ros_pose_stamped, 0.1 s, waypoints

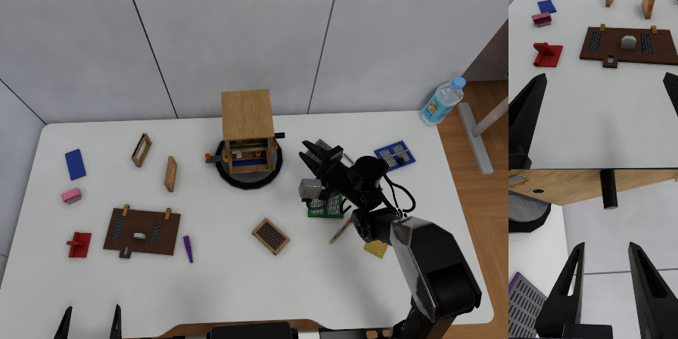R 457 -149 150, 77 61 -18, 32 -13 94, 37. L 120 329 101, 99 2 -15, 1 -100 -4, 97. Camera 72 -12 879, 42 -1 -91, -5 -100 -1
right_pose: {position: {x: 0.4570, y: -0.1490, z: 0.1502}, orientation: {x: 0.435, y: 0.633, z: 0.613, w: 0.186}}
right_gripper: {position: 0.0366}
left_pose: {position: {x: 0.1202, y: 0.3292, z: 0.1014}, orientation: {x: -0.760, y: 0.007, z: -0.650, w: 0.017}}
left_gripper: {position: 0.0970}

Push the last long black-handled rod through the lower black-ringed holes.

right_pose: {position: {x: 0.4424, y: -0.1924, z: 0.1278}, orientation: {x: 0.530, y: 0.584, z: 0.601, w: 0.127}}
right_gripper: {position: 0.0382}
